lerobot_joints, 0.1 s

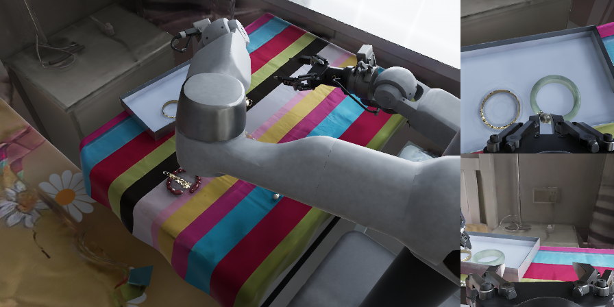R joints -76 80 32 115 8 -24 -7, 544 -202 112, 96 15 -24, 16 -99 0, 88. L joints -26 -75 76 -66 -128 33 -38, 691 -17 64, 47 -16 -87, -32 -95 0, 13. Camera 79 547 841, 41 -46 -79, -75 -66 0
{"right_j1.pos": -75.8, "right_j2.pos": 80.0, "right_j3.pos": 31.5, "right_j4.pos": 115.4, "right_j5.pos": 7.7, "right_j6.pos": -24.2, "right_j7.pos": -6.5, "right_grip.pos": 100, "left_j1.pos": -26.2, "left_j2.pos": -75.4, "left_j3.pos": 76.0, "left_j4.pos": -66.1, "left_j5.pos": -128.1, "left_j6.pos": 33.2, "left_j7.pos": -37.8, "left_grip.pos": 15}

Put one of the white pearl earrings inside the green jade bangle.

{"right_j1.pos": -75.8, "right_j2.pos": 80.0, "right_j3.pos": 31.5, "right_j4.pos": 115.4, "right_j5.pos": 7.7, "right_j6.pos": -24.2, "right_j7.pos": -6.5, "right_grip.pos": 100, "left_j1.pos": -26.7, "left_j2.pos": -78.6, "left_j3.pos": 77.3, "left_j4.pos": -63.1, "left_j5.pos": -128.6, "left_j6.pos": 33.6, "left_j7.pos": -36.0, "left_grip.pos": 12}
